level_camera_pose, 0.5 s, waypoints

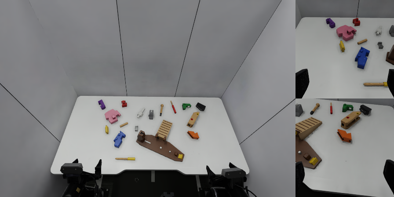R 350 736 200, -6 51 86, 99 -6 11, 100. L -252 719 213, 4 48 88, 100 -4 -3, 100. Camera 970, 2 77 63, 100 -2 0
R587684300494551586599494511100 L437680303504548588600496497100

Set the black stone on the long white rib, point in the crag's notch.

R590675306498555583600499503095 L443681306517547586598498482100
